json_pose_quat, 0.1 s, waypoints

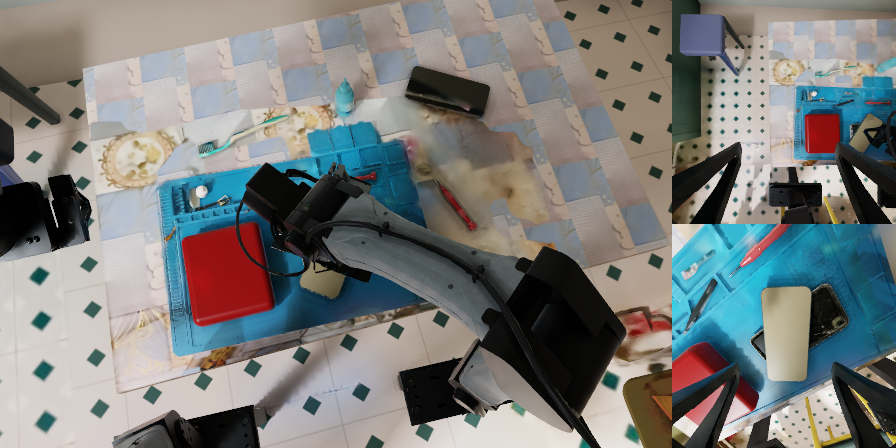R 239 -47 80, 15 -7 -99, -54 -84 -2, 98. L 280 265 302, 44 0 -90, 2 -100 1, 98. Camera 48 -16 798, 30 -6 -95, -21 -98 0
{"right": {"position": [0.239, -0.047, 0.080], "rotation": [0.012, 0.956, -0.280, 0.084], "gripper": 0.098}, "left": {"position": [0.280, 0.265, 0.302], "rotation": [0.001, 0.974, 0.009, 0.227], "gripper": 0.098}}

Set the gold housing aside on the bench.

{"right": {"position": [0.232, -0.043, 0.070], "rotation": [0.026, 0.955, -0.287, 0.072]}}
